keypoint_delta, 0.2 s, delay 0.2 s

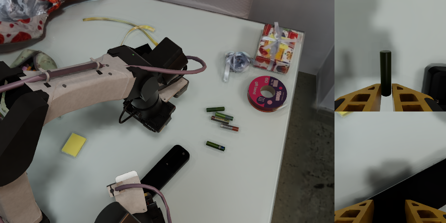R -77 814 244, -25 68 69, 93 -2 35, 31. L -28 776 422, 12 98 16, 78 1 -63, 9. Camera 841, 0 87 49, 100 0 0

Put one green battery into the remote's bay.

R501502499507506498499505495 L542495434477505474493506465
